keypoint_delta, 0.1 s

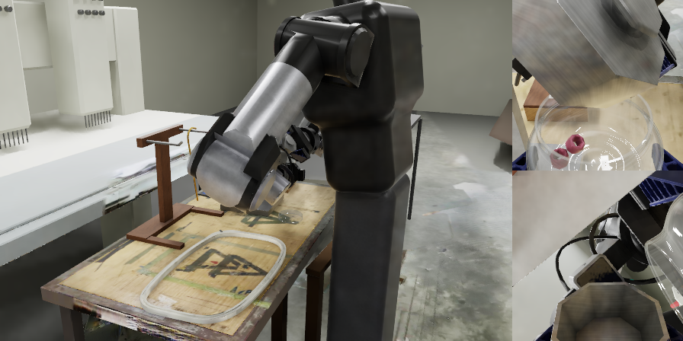R 82 305 1209, -43 -14 -89, 52 77 -37, 58. L 79 381 1201, 25 21 94, 97 0 -26, 72. Camera 497, 0 30 95, 100 0 0

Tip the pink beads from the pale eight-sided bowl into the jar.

R501495499515504490494506505 L500500500461500510539500490
